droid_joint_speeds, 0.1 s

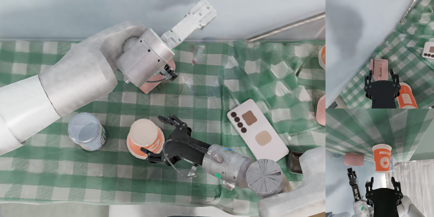R joints 69 33 -127 -118 -116 7 35, 273 67 139, 42 76 -50, -88 48 0, 69. L joints -55 29 74 -94 -91 68 45, 455 62 110, 37 -9 -93, -70 -68 -21, 70. Camera 124 55 928, 26 0 -97, -1 -100 0

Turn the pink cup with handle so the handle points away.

[0.00, 0.00, 0.00, 0.00, 0.00, 0.00, 0.00, 0.00, -0.36, -0.09, 0.43, 0.21, -0.23, -0.10, -0.12, 0.00]
